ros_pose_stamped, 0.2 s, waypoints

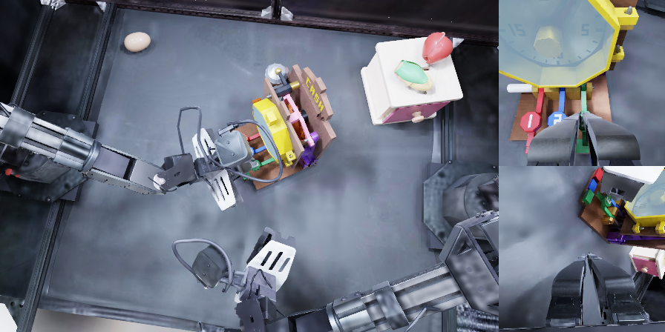R -110 -41 112, 69 5 -72, 70 -32 64, 0. L 27 8 86, 39 -66 -64, -86 -52 0, 0. Camera -128 -18 718, 23 4 -97, 13 -99 -1
right_pose: {position: {x: -0.1102, y: -0.0407, z: 0.1115}, orientation: {x: 0.750, y: 0.548, z: 0.314, w: 0.198}}
right_gripper: {position: 0.0000}
left_pose: {position: {x: 0.0273, y: 0.0083, z: 0.0864}, orientation: {x: 0.789, y: -0.446, z: 0.367, w: 0.208}}
left_gripper: {position: 0.0000}

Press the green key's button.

right_pose: {position: {x: -0.1101, y: -0.0409, z: 0.1117}, orientation: {x: 0.749, y: 0.548, z: 0.314, w: 0.198}}
left_pose: {position: {x: 0.0271, y: 0.0062, z: 0.0875}, orientation: {x: 0.787, y: -0.447, z: 0.370, w: 0.209}}
